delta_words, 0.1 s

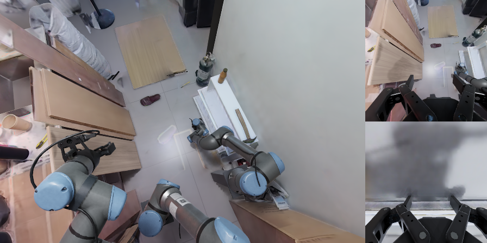R 246 1841 486, 38 92 13, -34 0 94, 88. L -341 662 80, -17 88 44, 95 2 33, 87. Camera 1847, 0 96 28, 100 0 0

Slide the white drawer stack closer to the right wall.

R right 8 away 1 tipaway 0 close 1 L open 1
